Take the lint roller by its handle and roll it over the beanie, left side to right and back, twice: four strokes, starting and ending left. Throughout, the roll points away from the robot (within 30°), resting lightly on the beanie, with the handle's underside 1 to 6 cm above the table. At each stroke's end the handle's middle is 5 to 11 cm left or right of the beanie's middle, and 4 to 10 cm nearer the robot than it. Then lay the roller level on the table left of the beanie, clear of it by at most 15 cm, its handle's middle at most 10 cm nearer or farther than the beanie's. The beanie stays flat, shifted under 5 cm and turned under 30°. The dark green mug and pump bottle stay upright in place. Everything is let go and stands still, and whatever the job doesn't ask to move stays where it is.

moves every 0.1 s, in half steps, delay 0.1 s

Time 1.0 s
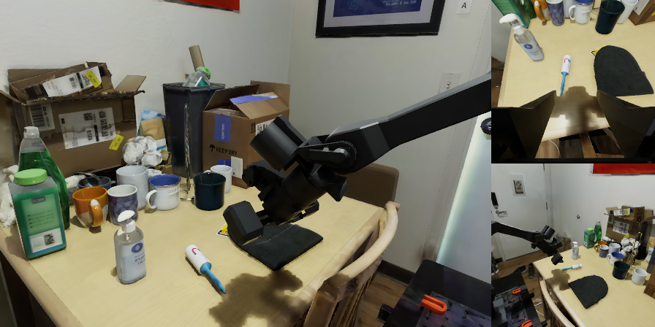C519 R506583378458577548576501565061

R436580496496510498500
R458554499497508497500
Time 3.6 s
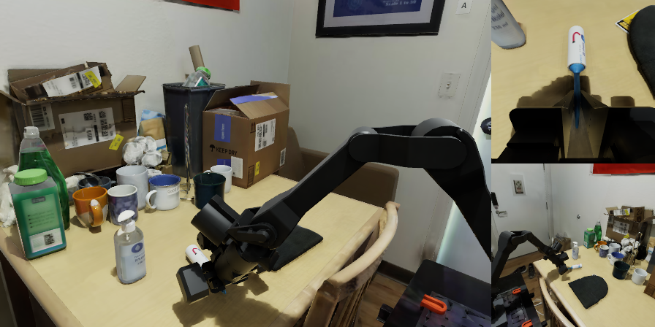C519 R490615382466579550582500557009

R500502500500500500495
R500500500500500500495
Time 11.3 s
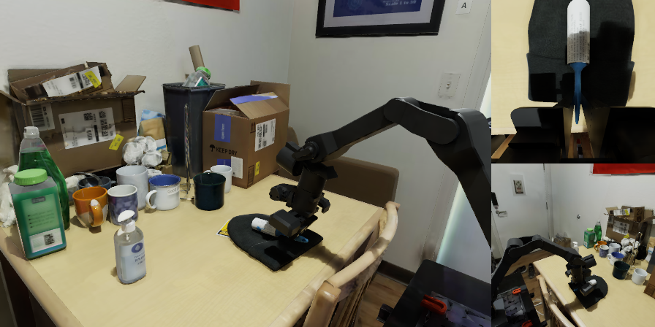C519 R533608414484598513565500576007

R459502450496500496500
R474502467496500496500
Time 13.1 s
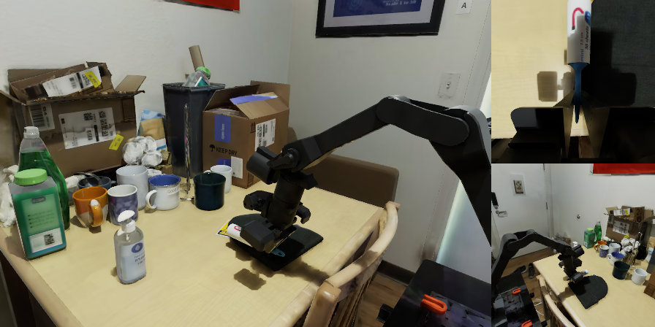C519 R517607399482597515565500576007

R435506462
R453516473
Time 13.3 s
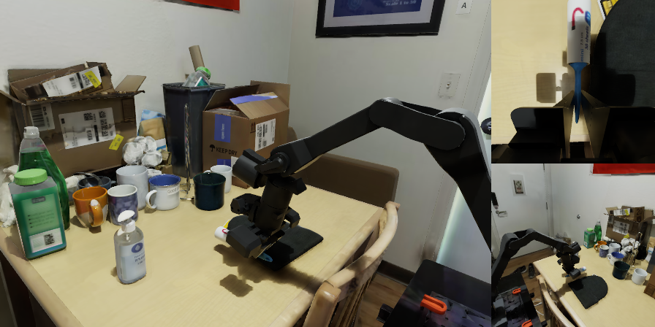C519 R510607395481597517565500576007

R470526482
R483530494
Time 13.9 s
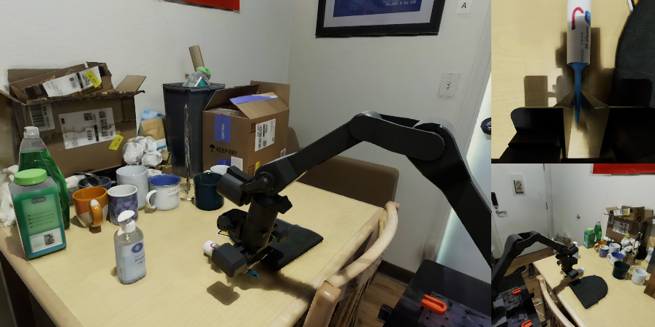C519 R505615392481597517565499576007

hold
hold
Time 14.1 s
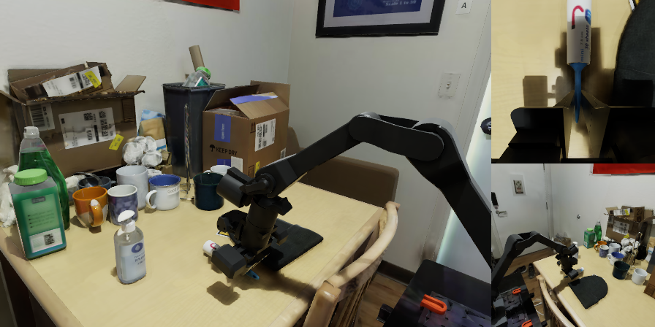C519 R505615392481597517565499576007

hold
R500500500499500501525
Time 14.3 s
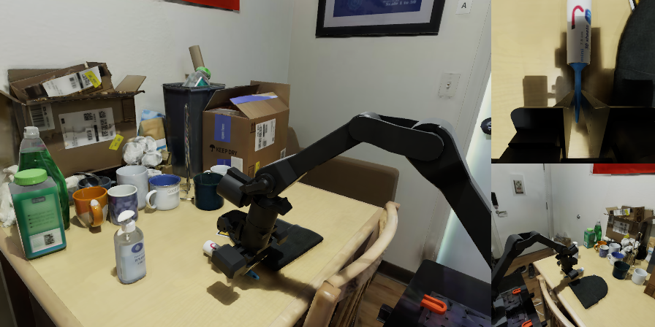C519 R505615392481597517565499576007

R500500500499500501525
R499500499500500500516
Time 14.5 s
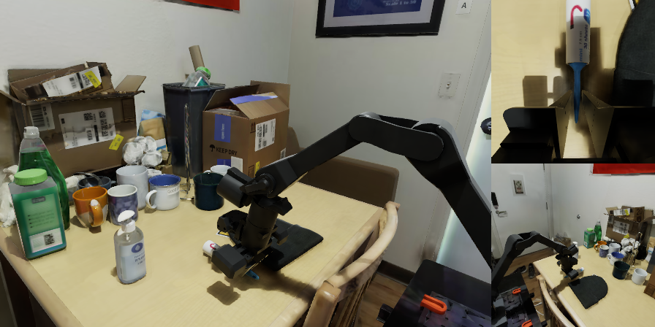C519 R505615392481597517565499576025

hold
hold
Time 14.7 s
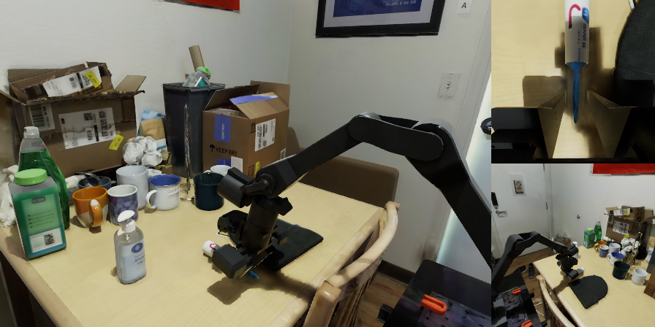C519 R505616392481597517565500576032

hold
hold
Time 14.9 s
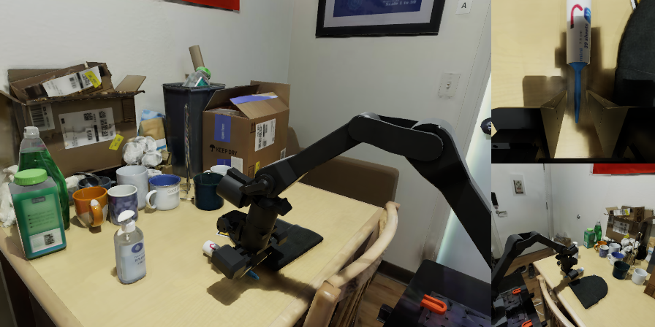C519 R505616392481597517565500576031

hold
R500482500
R503468497501500501500
R507436496508500509515
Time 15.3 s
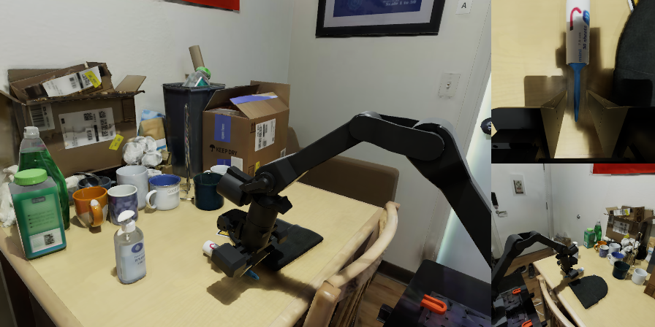C519 R505614392481597517565500576031

R513416491512500513515
R516402488515500519533
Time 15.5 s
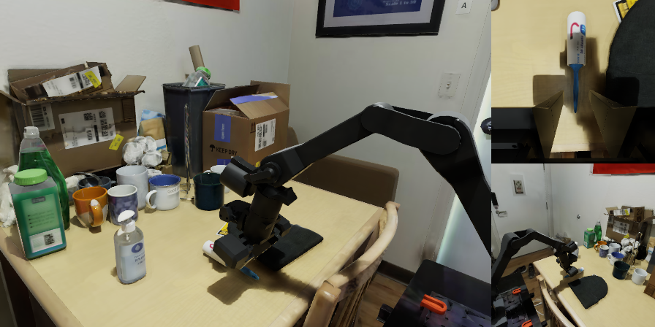C519 R506607391477595520565500576044

R516402488516500520524
R513428491514500515527
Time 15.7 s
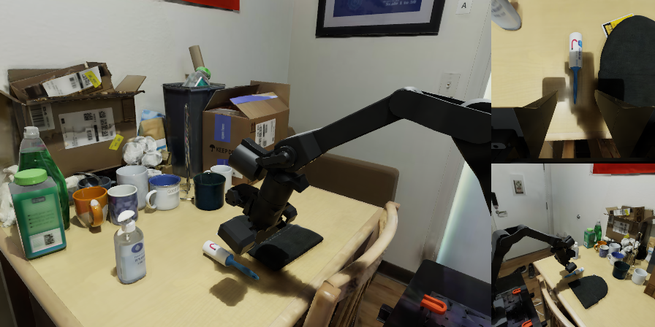C519 R507597390471592525565500576067

R510450493510500510511
R506478495504500504508
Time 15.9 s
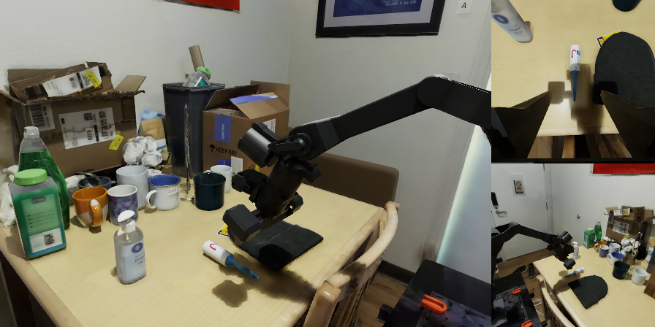C519 R508590389466589529565500576083

R503494497
hold
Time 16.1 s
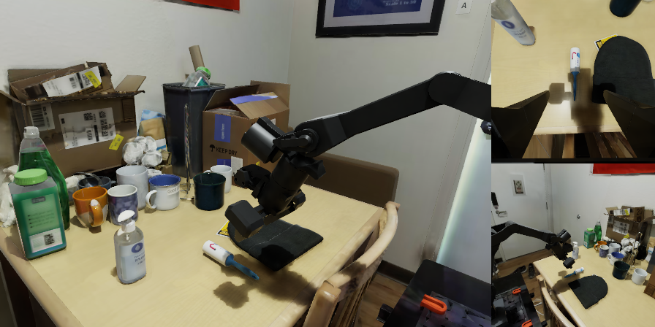C519 R508588389465589530565500576087

hold
hold
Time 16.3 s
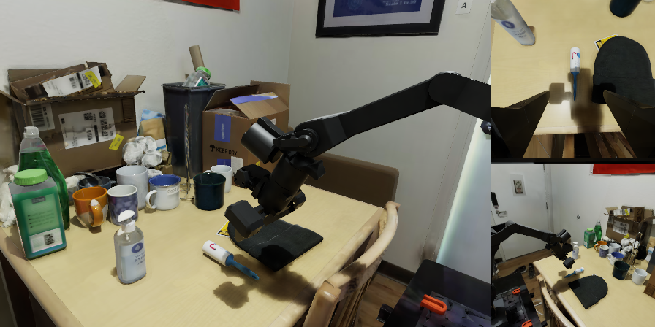C519 R508588389465589530565500576086

hold
hold
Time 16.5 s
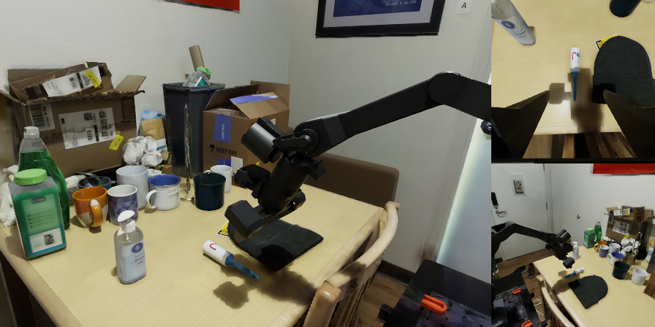C519 R508588389465589530565500576086

hold
hold
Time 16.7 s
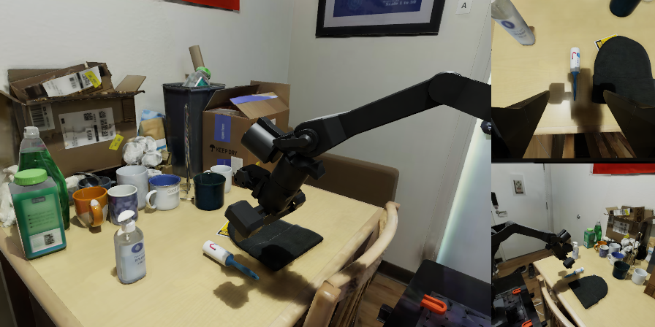C519 R508588389465589530565500576086

hold
hold
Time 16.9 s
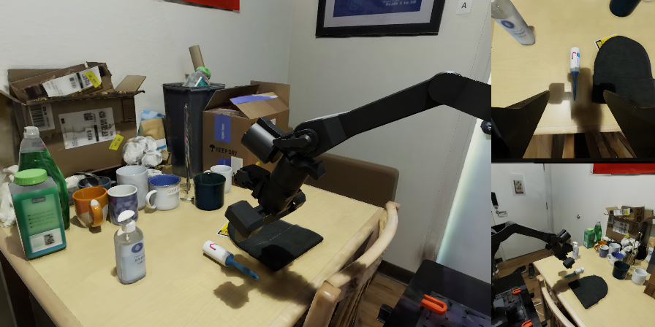C519 R508588389465589530565500576086

hold
hold
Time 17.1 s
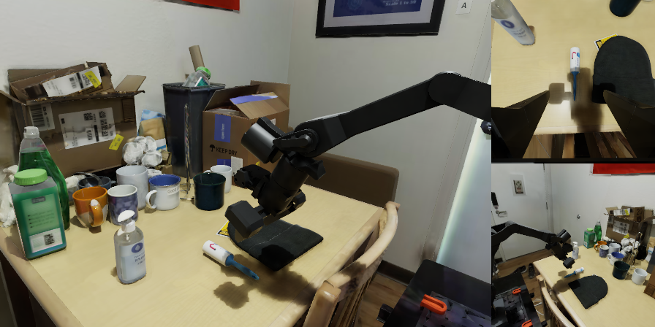C519 R508588389465589530565500576086

hold
hold
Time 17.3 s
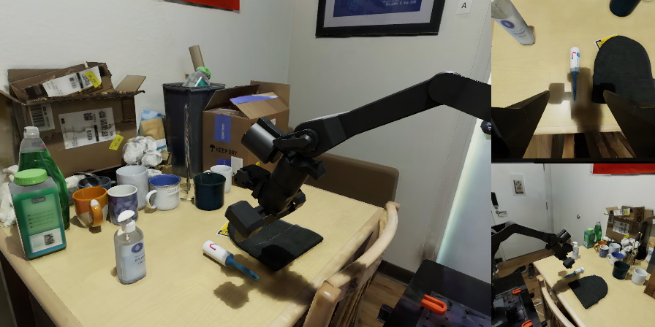C519 R508588389465589530565500576086

done
